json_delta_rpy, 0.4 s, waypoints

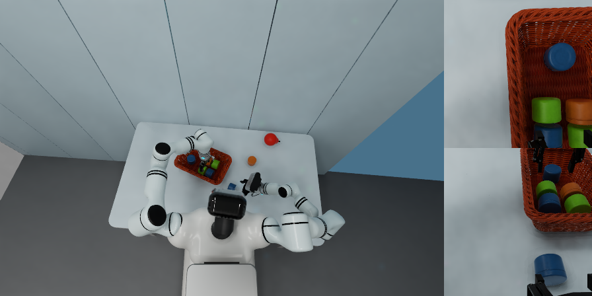R 279 -93 97, 24 59 -77, 92 -38 0, 61. L 388 112 123, 3 2 -100, 91 -42 2, 58. Camera -123 7 1336, 46 1 -89, 6 -100 2

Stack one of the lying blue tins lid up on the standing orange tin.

{"right": {"position": {"x": 15.8, "y": 38.3, "z": -44.8}, "rotation": {"roll": 0.0, "pitch": -0.5, "yaw": 0.9}, "grip": 1.00}, "left": {"position": {"x": 8.3, "y": 19.2, "z": -56.0}, "rotation": {"roll": -2.0, "pitch": 0.2, "yaw": 0.5}, "grip": 0.92}}
